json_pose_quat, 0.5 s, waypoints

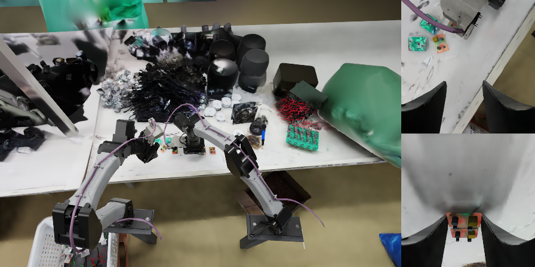R 341 13 16, 1 -1 -100, 99 14 1, 40. L 253 217 152, 46 -54 -70, -76 -65 -1, 45. Camera -173 14 1003, 53 0 -85, 4 -100 2
{"right": {"position": [0.341, 0.013, 0.016], "rotation": [0.008, 0.656, 0.755, 0.001], "gripper": 0.040}, "left": {"position": [0.253, 0.217, 0.152], "rotation": [0.159, 0.837, -0.389, 0.350], "gripper": 0.045}}

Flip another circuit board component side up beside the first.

{"right": {"position": [0.342, 0.016, 0.014], "rotation": [-0.001, 0.656, 0.755, 0.003], "gripper": 0.021}}
